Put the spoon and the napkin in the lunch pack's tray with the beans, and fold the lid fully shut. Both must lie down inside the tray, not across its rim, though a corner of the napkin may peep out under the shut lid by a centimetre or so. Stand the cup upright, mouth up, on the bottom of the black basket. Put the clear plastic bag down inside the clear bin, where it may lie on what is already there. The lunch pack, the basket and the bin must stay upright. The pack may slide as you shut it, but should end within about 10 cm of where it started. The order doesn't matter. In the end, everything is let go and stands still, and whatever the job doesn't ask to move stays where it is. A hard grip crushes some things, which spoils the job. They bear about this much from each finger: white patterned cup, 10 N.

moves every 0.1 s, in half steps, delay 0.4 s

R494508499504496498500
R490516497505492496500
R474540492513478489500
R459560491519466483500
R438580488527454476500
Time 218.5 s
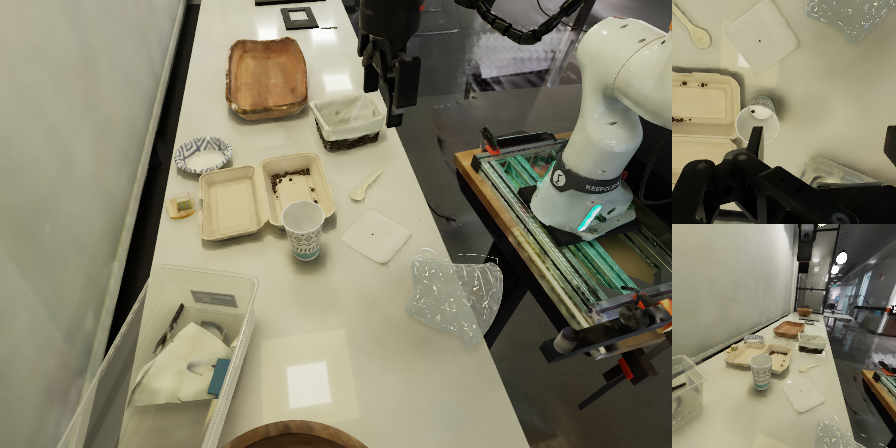C549 R515581376500600501528501404089e629497407

R424596484532446472500
R414604481535442467500
R411606479536442465500
R408604480536440465500
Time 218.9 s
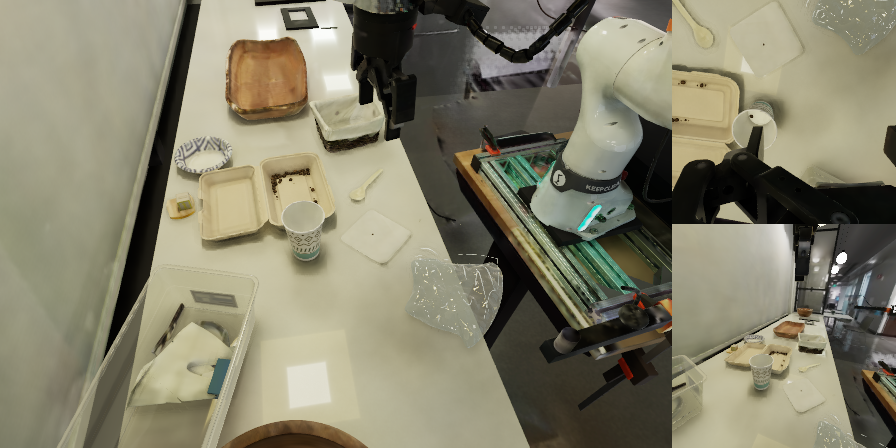C549 R512589375505600508540505408089e620498404

R407602482536440465500
R407598482538440466500
R408598480538442466500
R406596479537442468500
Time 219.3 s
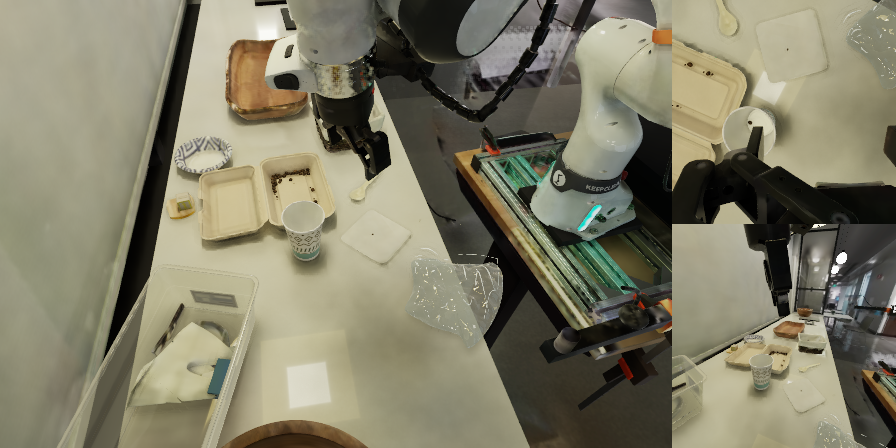C549 R504603373514596525563511423089e602502398

R404598478535442467500
R411590479534446469500
R414582481530450471500
R430558485525462477500
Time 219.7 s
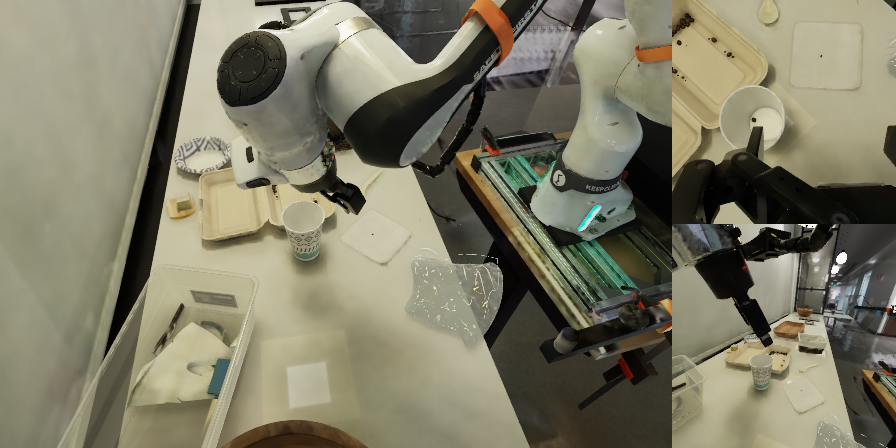C549 R493622370517586549586510451089e579515386

R444536489519474483500
R459510495512484491500
R469492498507492495500
R476482502505496499500
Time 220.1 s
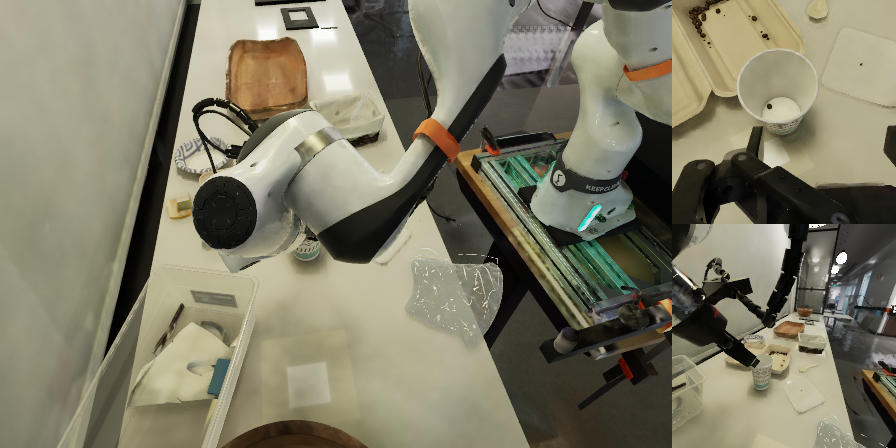C549 R483637367514575565597503476089e567530378

R482480503505496499500
R485484503505496499500
R488486505505496499500
R489492503
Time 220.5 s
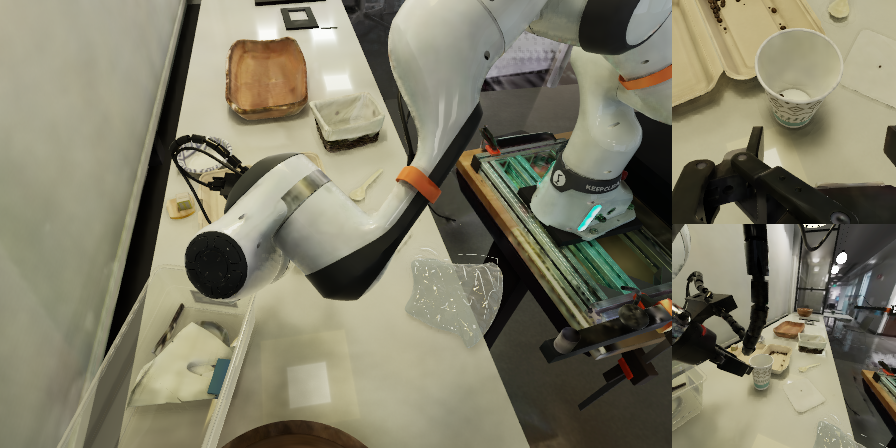C549 R480640366513572568598500481089e563537374

R493496501
R496498500
hold
hold
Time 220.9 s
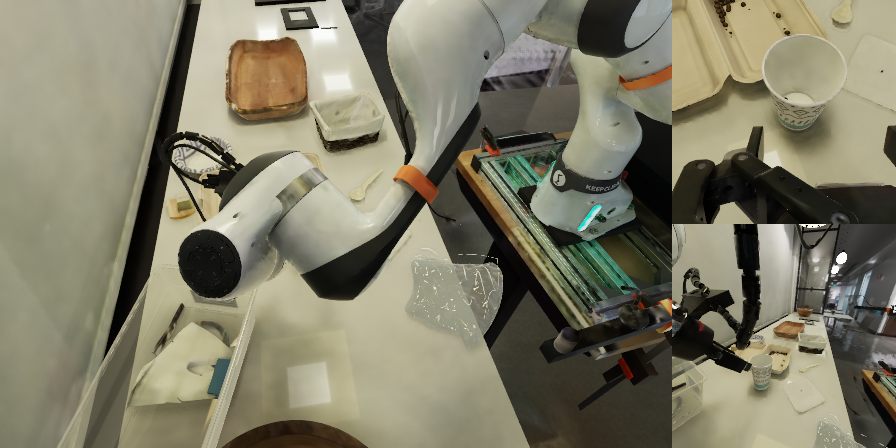C549 R479639367513571569598500482089e563538374

hold
hold
hold
R503512506
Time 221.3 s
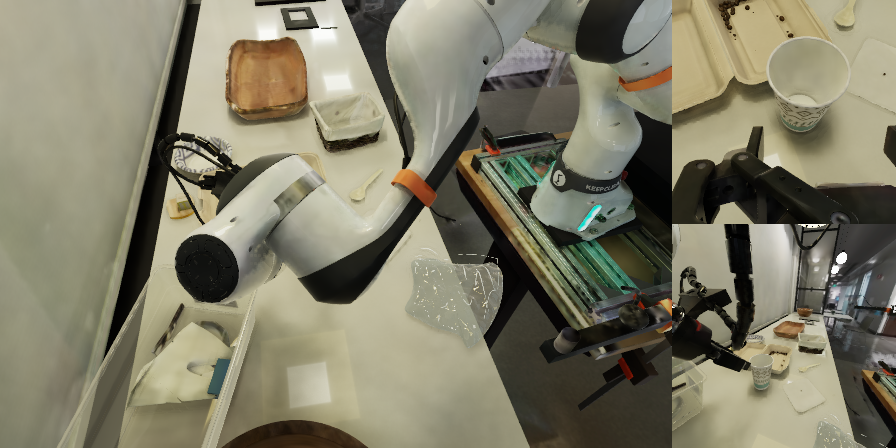C549 R478638367512570570599500483089e562539373

R503526511
R506564526
R507598541
R510610559
R513608574
R517582579497502505500
R518556577494504506500
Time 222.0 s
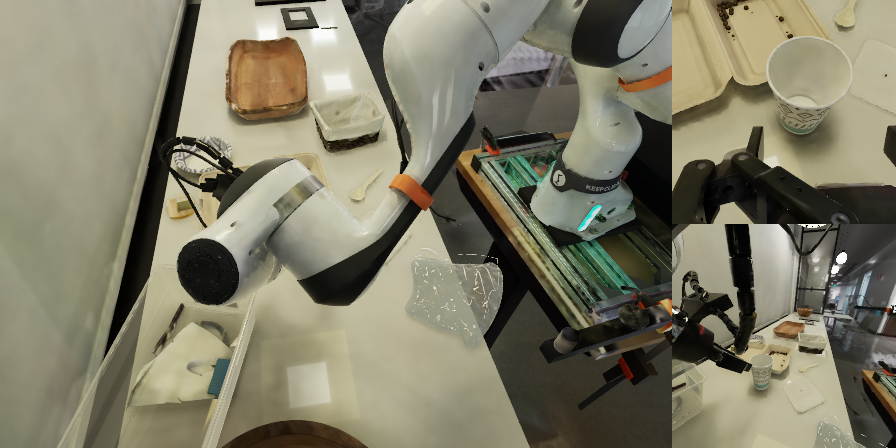C549 R478642368513570571599499483089e562540373

R520532562493504508500
R521516551493504508500
R521502535495502509500
R522496522496502507500
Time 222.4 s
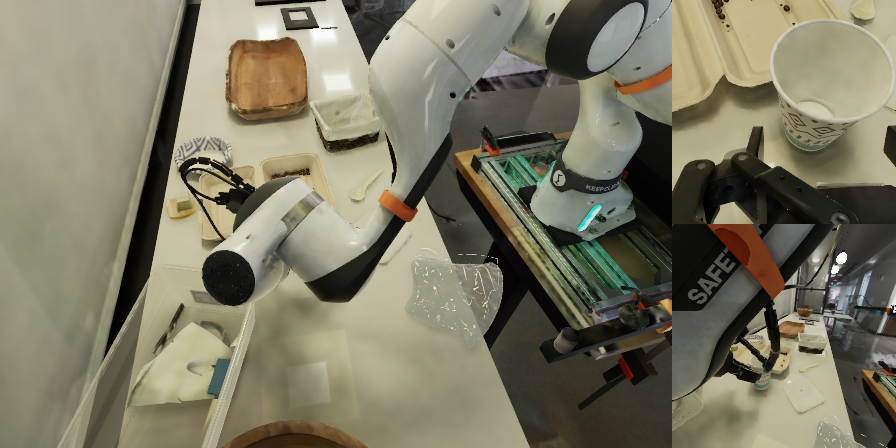C549 R479657379514568572599497484089e559543375

R520494509496502507495
R519496504494502506495
R515498502493502508500
R513500501493502508500
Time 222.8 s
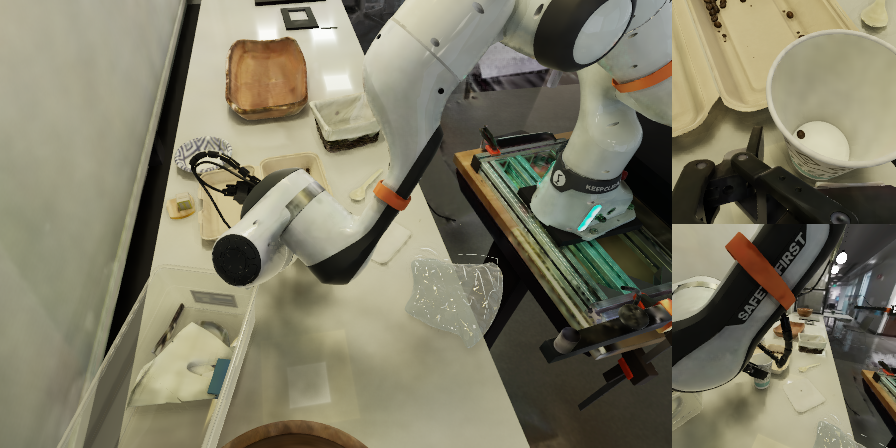C549 R479660388514569571599497484089e558543379

R513500501495502509500
R513500501496502507500
R517500503497502505500
R517500503
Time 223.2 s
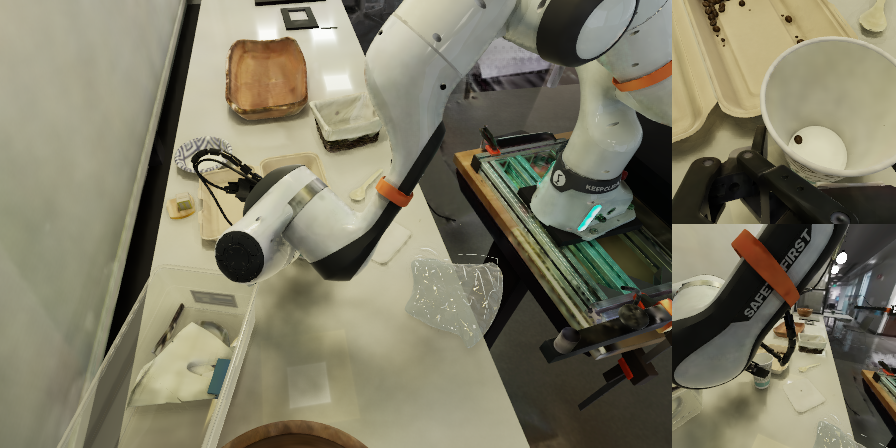C549 R480660388514569571599497484084e558541379

R514504503
R509504500
R504500498
R499494497
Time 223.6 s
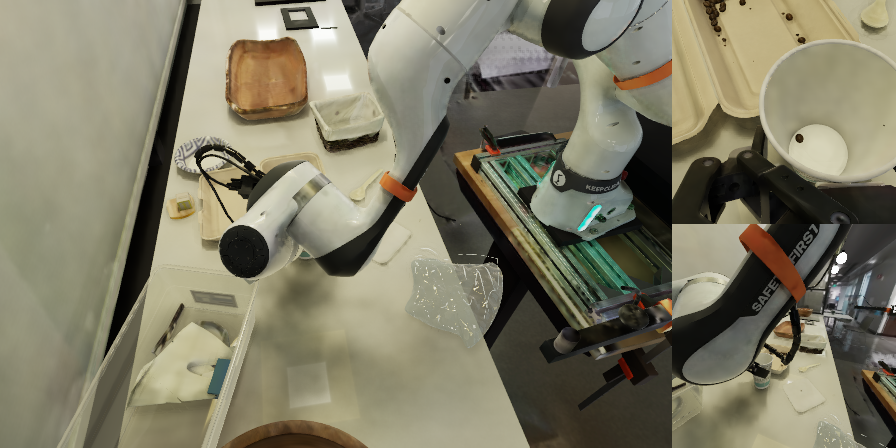C549 R480659388512570570599500483084e559539380

R498478496
R497462498
R498422499
R500386500
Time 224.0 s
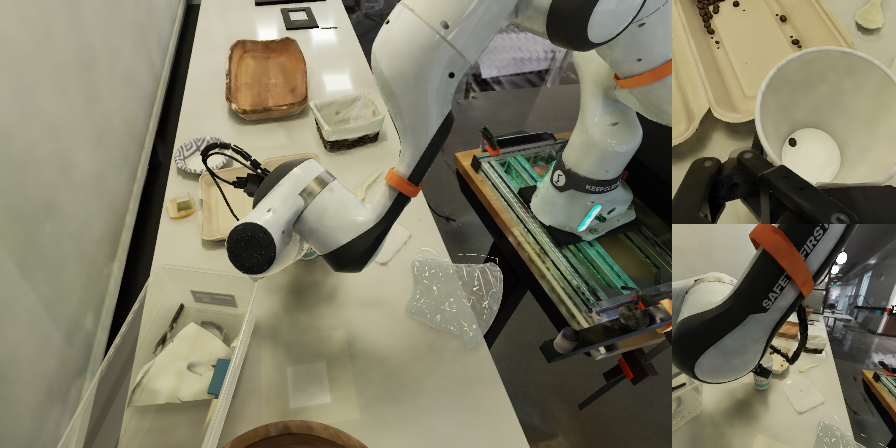C549 R482659388512571570599500483084e560537380

R507360511
R513350521499498493500
R525382560499494493500
R537418597499490490500
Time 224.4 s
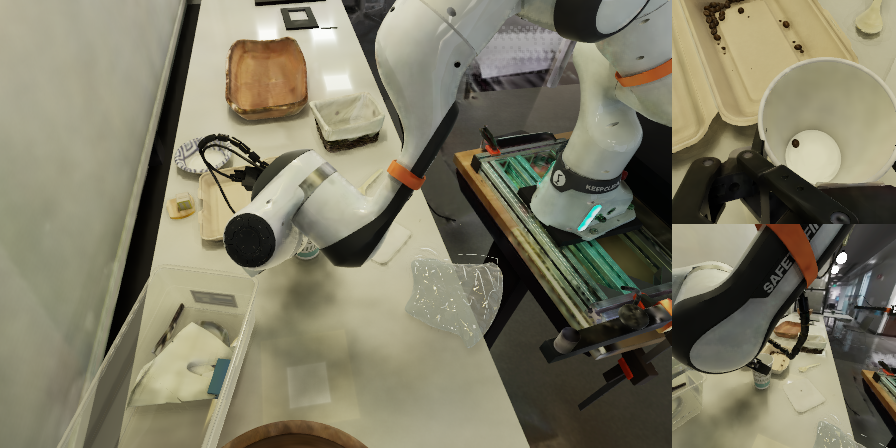C549 R481652388510571570598503483084e563533382

R544454629499488490500
R543478642499486490500
R541486646499484493500
R542486641499482495500
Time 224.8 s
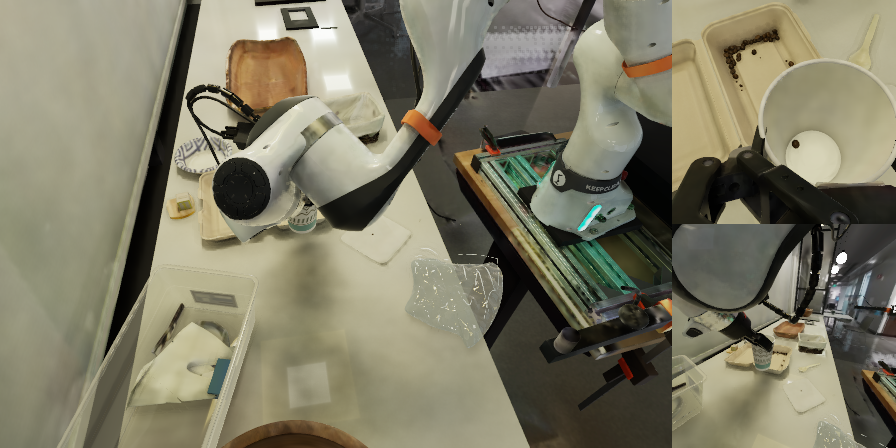C549 R481634392509571570599504484084e569524385

R539484637499482495500
R538480635499482495500
R534478625498482496500
R529478615498484496500
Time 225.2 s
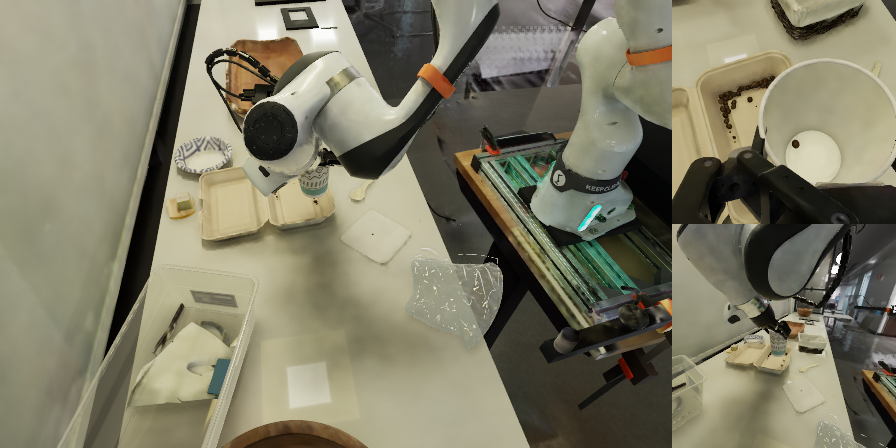C549 R486630414507570571599502488084e577515394

R520480585498486496500
R512482560499490495500
R501486531500492496500
R492488514500494496500
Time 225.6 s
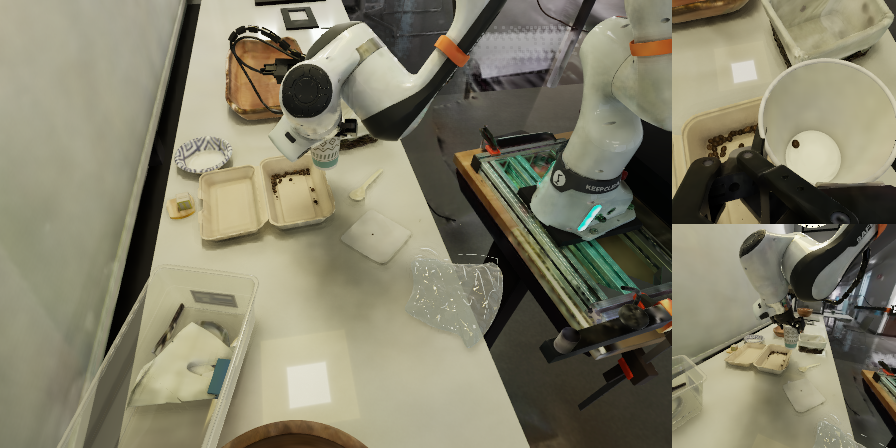C549 R493629437502570571600502496084e585509401

R484490507500494496500
R483490506500496496500
R483490506
R483490509
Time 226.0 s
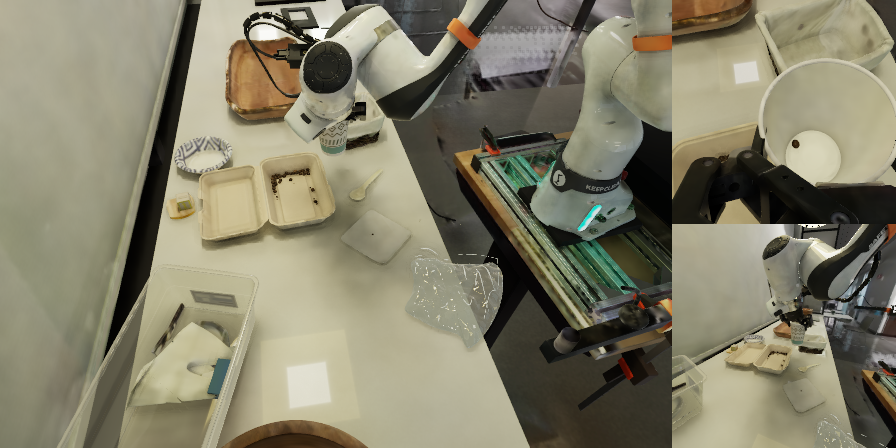C549 R496628443500571571600501498084e589506404

R484490507
R485492505
R487496502
R494500499
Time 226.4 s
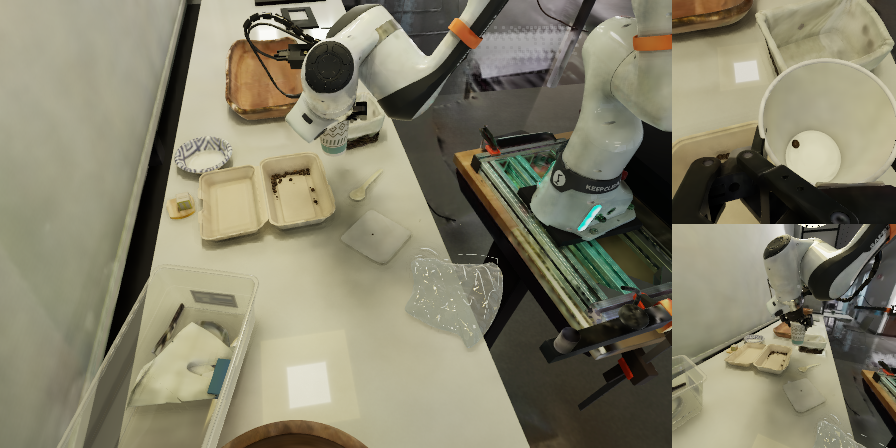C549 R496628443500571570600500499084e589506404

R498504496
R501506498
R501508498
R503506499
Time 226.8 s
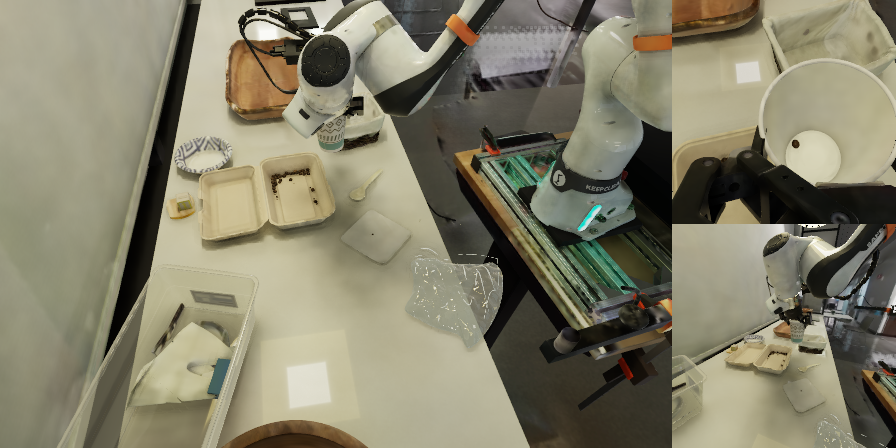C549 R494626445499571571600500501084e589506404

R503504499
hold
hold
hold
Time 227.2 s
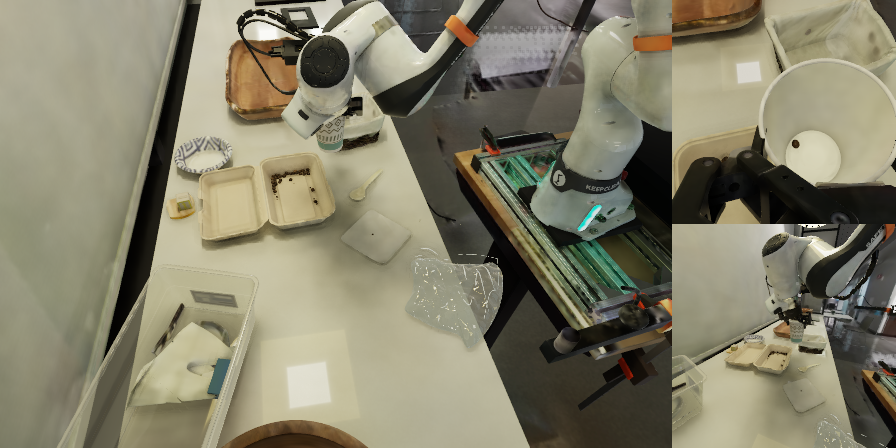C549 R494626444499571571600500501084e589506404

hold
hold
hold
hold
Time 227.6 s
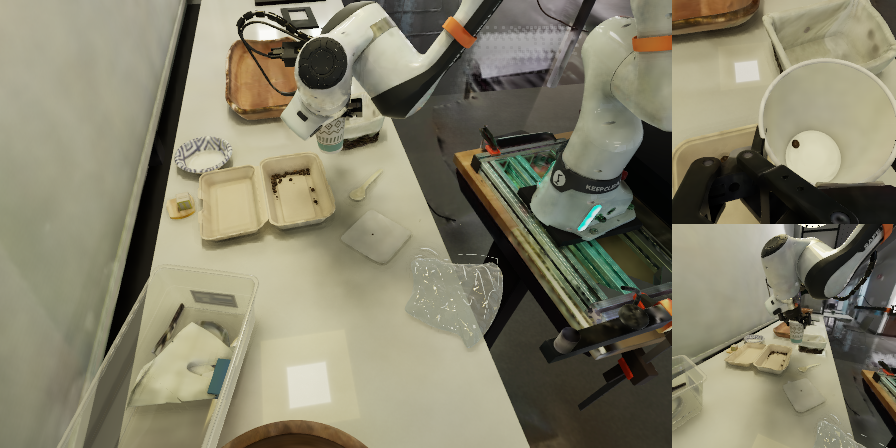C549 R494627444500571570600499500084e588507404

R503500511499498502500
R504500521499496502500
R510500554499490502500
R516500581499482502500
R522500614499474502500
R533500632499470502500
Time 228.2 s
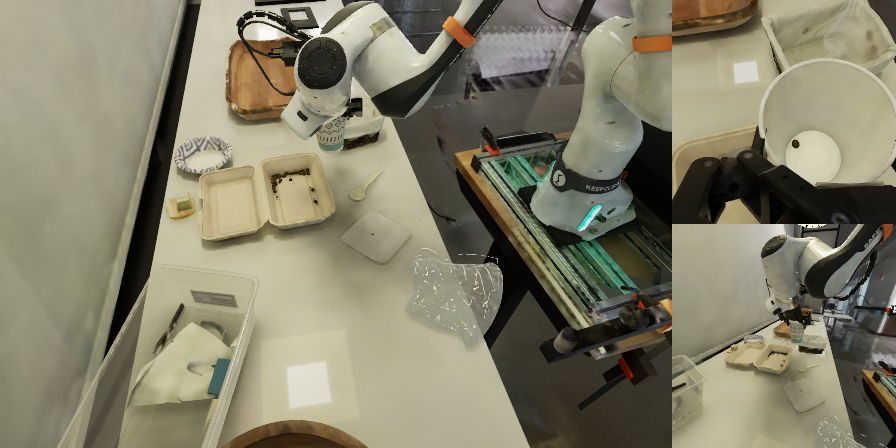C549 R494627445501571571600499500084e588506404

R541498638496468502500
R543496635496466502500
R542496628495466501500
R541498622495466501500
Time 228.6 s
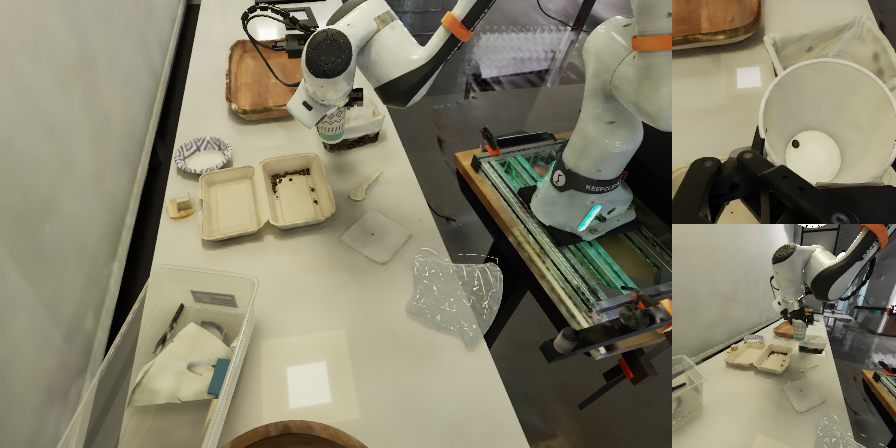C549 R495627460497570572600499506084e589506408

R536518606495468501500
R533540592495470501500
R523578552496478500500
R511610518496486500500
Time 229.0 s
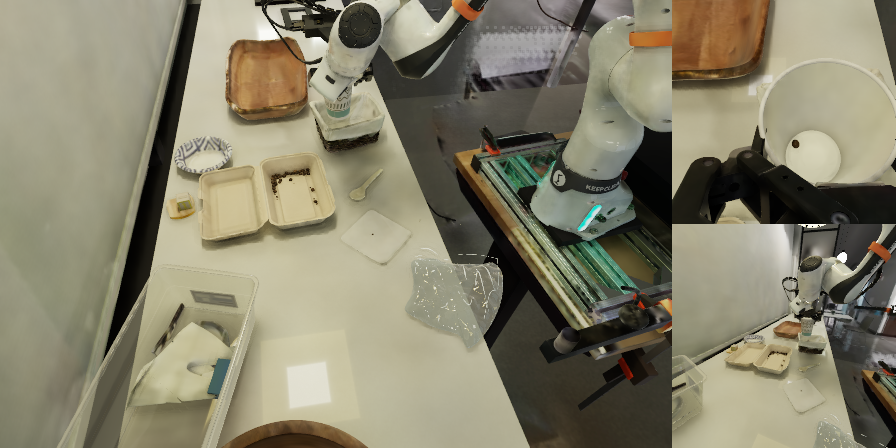C549 R500626484487570571598499519084e593505414

R497630494495492501500
R486640485494494503500
R485620487494494503500
R486598488494494503500
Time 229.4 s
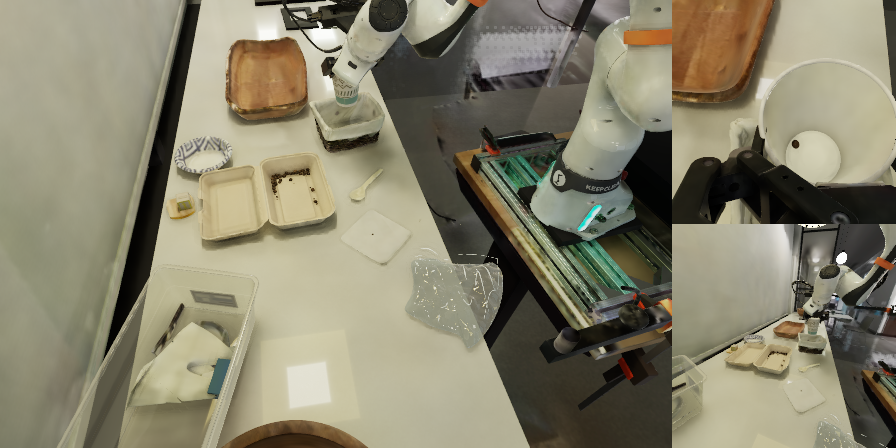C549 R506632497481569569596498529084e590507419

R486572488493496505500
R489554487493496505500
R492540486493496505500
R496532486493496505500
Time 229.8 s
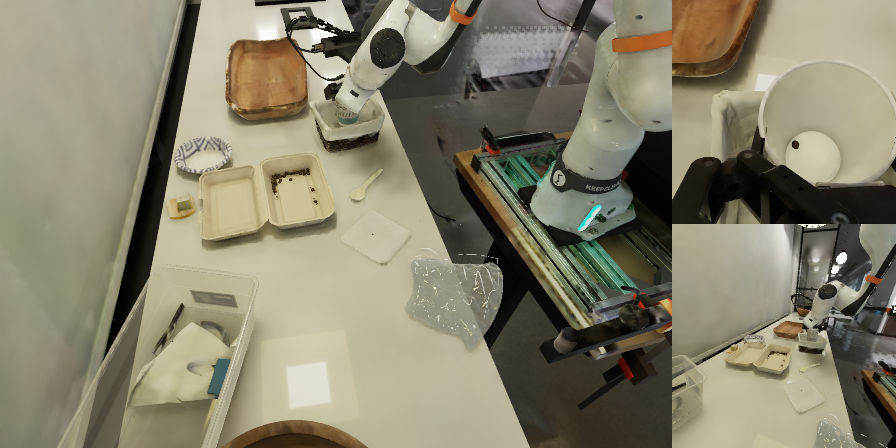C549 R506647497481569569595497530084e581513421

R499526486493496505500
R499520486491496504500
R500518484491496504505
R500516484491496504505
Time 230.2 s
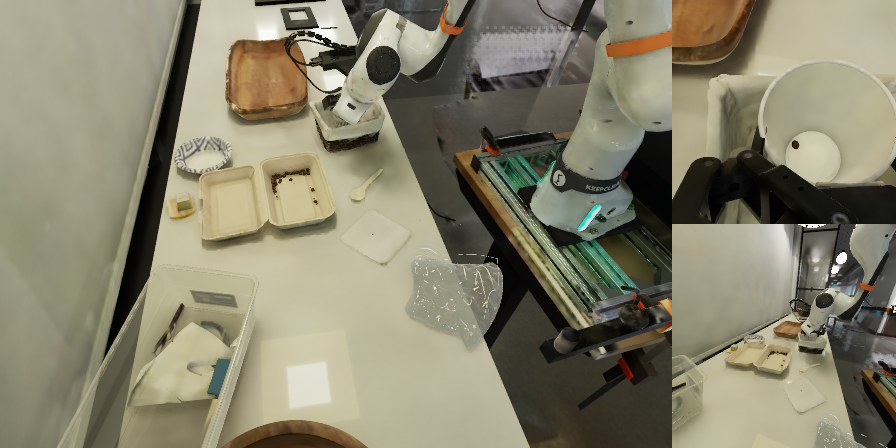C549 R504653497480569570595497530084e575517422

R502518485491496504500
R502516488492496502500
R504512493
R502506497
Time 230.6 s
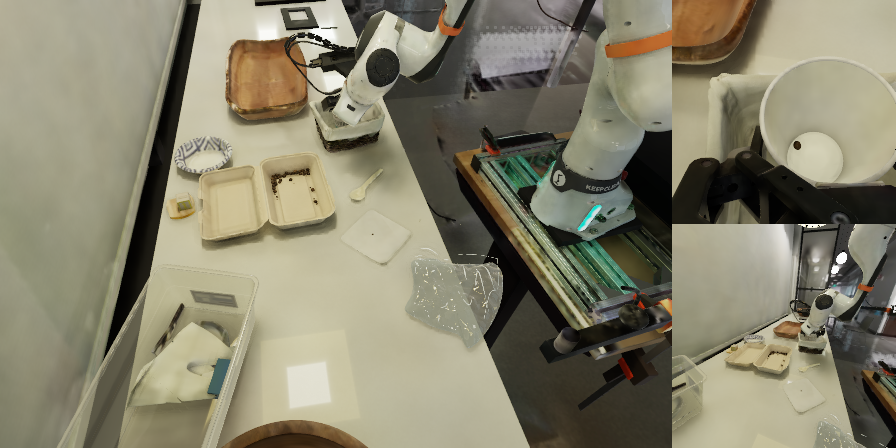C549 R504654497480569570595498530087e574518422

hold
hold
hold
hold
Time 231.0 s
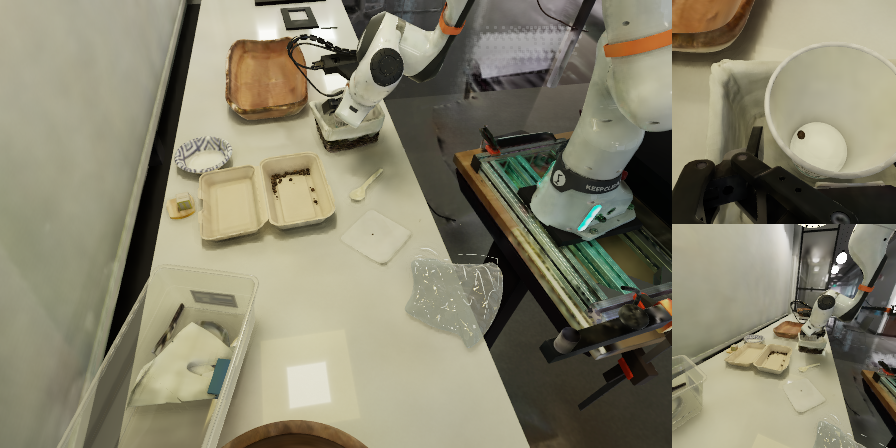C549 R504656496478571567595500531089e574518423

hold
hold
hold
hold
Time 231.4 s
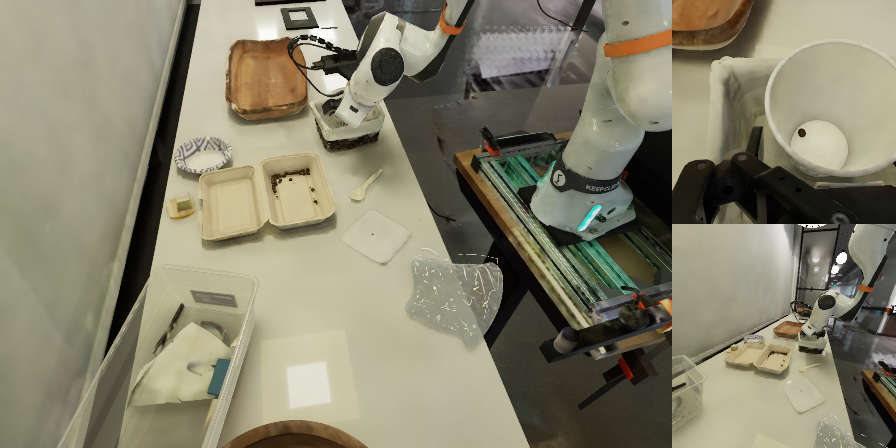C549 R504656495478571566595500532089e575518423

R503494495
R506488490
R514474476
R523460460
R533442443
R544428431
R547404421
R551388411505504496500
R552396405496512495460
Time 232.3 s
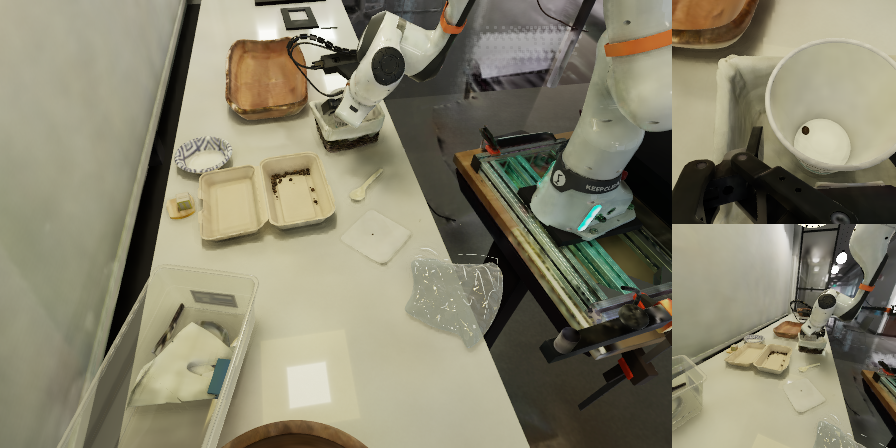C549 R504655493477572566595501533089e576516422

R554412402486522497460
R557448408470536497460
R557478415458548497465
R556502422451554497475
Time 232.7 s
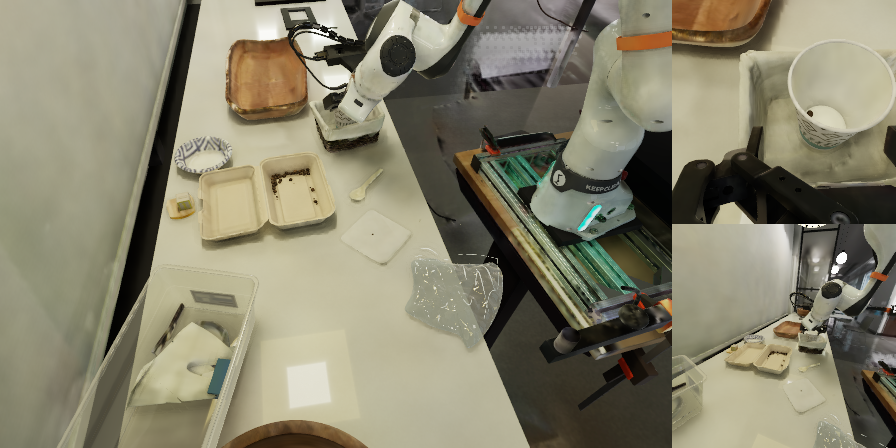C549 R505644483475571566595503532088e586509418

R553516422446556497486
R551528419445556499500
R550536413443556500500
R551550407443556500500
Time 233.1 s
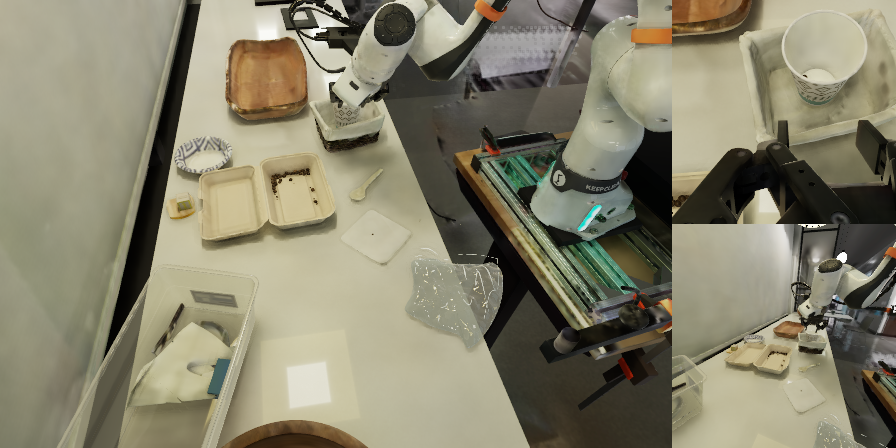C549 R508636470484581557599510513050e597503414

R550562400442556501500
R548574400444550501500
R546582404449546501500
R538572425461534501500
